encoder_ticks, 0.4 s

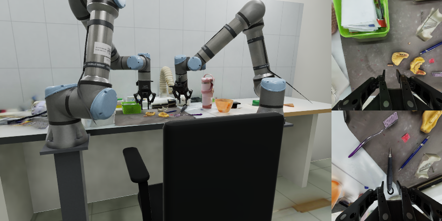R joints -30 -106 -116 -49 70 -86, 444 -177 66, 28 -20 -94, 56 83 0, 42. L joints -123 -107 -115 -49 90 -29, 359 110 60, -1 0 -100, -7 -100 0, 37. Camera -856 351 316, 93 -29 -22, -29 -96 0
1705,838,728,1485,2845,1073,42,649,836,743,1488,3073,1716,37

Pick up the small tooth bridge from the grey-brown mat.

1697,802,718,1535,2846,1068,42,646,808,724,1536,3073,1710,37
